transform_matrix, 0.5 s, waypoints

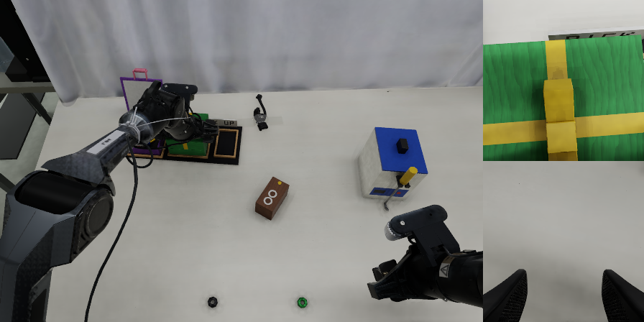R 225 -227 133, 32 11 -94, 32 -95 0, 55. L 561 171 39, 42 -2 -91, -4 -100 0, 90. Camera 75 18 655, 56 3 -83, 5 -100 0
right matrix: 0.893 0.318 0.318 0.225 0.299 -0.948 0.108 -0.227 0.336 -0.002 -0.942 0.133; gripper: 0.055
left matrix: 0.906 -0.037 0.422 0.561 -0.033 -0.999 -0.017 0.171 0.422 0.001 -0.906 0.039; gripper: 0.090

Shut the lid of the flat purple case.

right matrix: 0.894 0.317 0.317 0.225 0.298 -0.948 0.108 -0.227 0.335 -0.002 -0.942 0.133; gripper: 0.056
left matrix: 0.901 -0.043 0.431 0.541 -0.038 -0.999 -0.020 0.178 0.431 0.002 -0.902 0.088; gripper: 0.097
